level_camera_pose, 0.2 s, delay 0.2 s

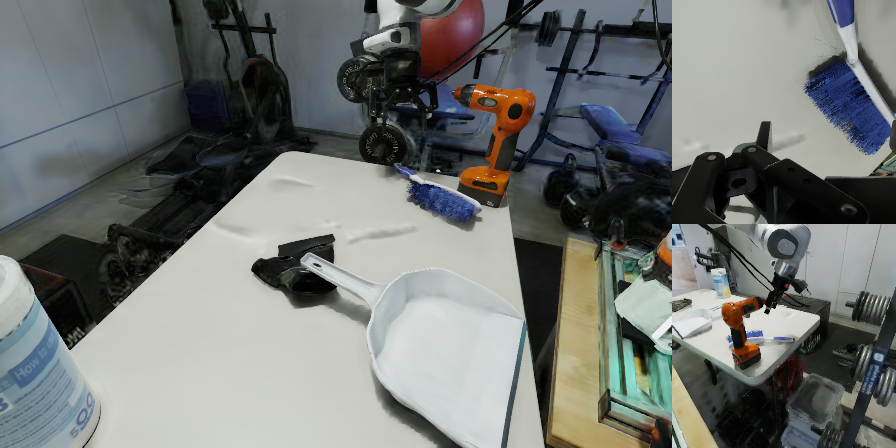R 165 297 819, 12 91 -39, 99 -12 1, 85. Camera 437, 2 55 83, 100 -4 0
R541574455512591461599488501085

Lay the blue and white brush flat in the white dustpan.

R546578463513593465596497527085
